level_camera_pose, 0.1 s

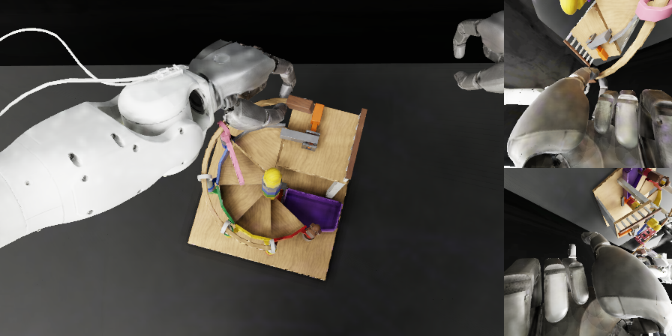R 308 780 316, -26 97 2, -8 0 -100, 23, tips -48 -78 195, -44 -108 195, -26 -77 96, -8 -80 90, 10 -86 79. L 48 758 252, 55 83 -10, 16 1 99, 6, tips -42 88 188, -41 100 188, -25 79 99, -6 81 93, 14 87 84. Camera 1030, 0 98 20, 100 0 0
R577695329474597502492500400023t500500500i500500500m500500500r500500500l500500500 L512689313555583490516501599006t500500500i500500500m500500500r500500500l500500500

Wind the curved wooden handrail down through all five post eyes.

R577695329474597502492500400026 L511690313555583492512501599000
